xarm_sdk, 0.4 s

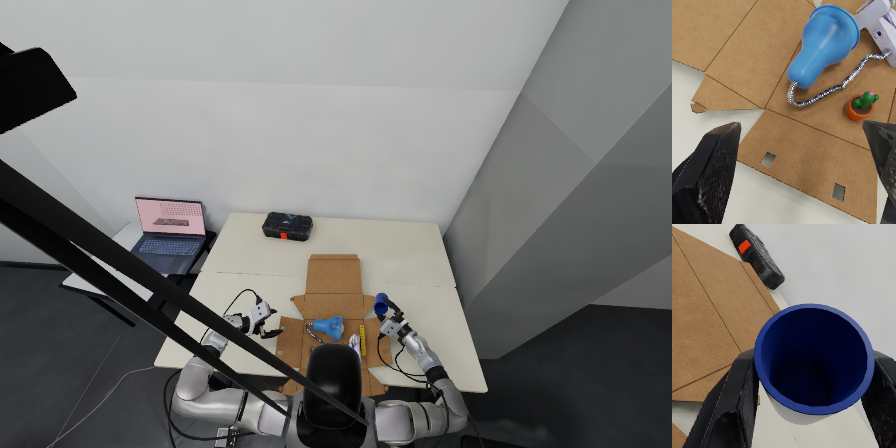R 358 -157 157, 78 62 -2, 43 -51 75, 50. L 268 204 176, 37 -72 -58, -89 -45 0, 69. Camera -79 -15 1034, 69 4 -72, 5 -100 0
right.set_servo_cartesian([357.7, -157.2, 156.8, 91.9, -41.5, 127.3])
right.set_gripper_position(513)
left.set_servo_cartesian([267.6, 203.9, 176.4, -179.7, -54.3, -63.4])
left.set_gripper_position(713)

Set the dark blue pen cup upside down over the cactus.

right.set_servo_cartesian([341.2, -120.0, 172.9, 84.7, -24.3, 139.9])
right.set_gripper_position(85)
left.set_servo_cartesian([267.6, 203.9, 176.5, -179.6, -54.3, -63.5])
left.set_gripper_position(722)
